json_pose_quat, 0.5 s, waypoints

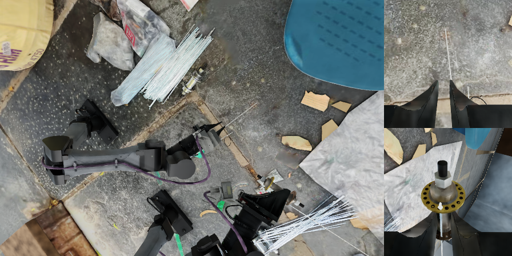R 484 -326 198, 81 29 -50, 47 17 86, 16. L 435 -97 83, 84 -13 -52, -13 -99 2, 15. Camera 654 -82 758, -41 6 -91, 69 -64 -35
{"right": {"position": [0.484, -0.326, 0.198], "rotation": [0.288, 0.500, 0.708, 0.407], "gripper": 0.016}, "left": {"position": [0.435, -0.097, 0.083], "rotation": [0.043, 0.871, -0.053, 0.487], "gripper": 0.015}}

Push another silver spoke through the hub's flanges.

{"right": {"position": [0.484, -0.324, 0.196], "rotation": [0.284, 0.497, 0.711, 0.410], "gripper": 0.000}, "left": {"position": [0.447, -0.110, 0.069], "rotation": [0.013, 0.856, -0.016, 0.516], "gripper": 0.016}}
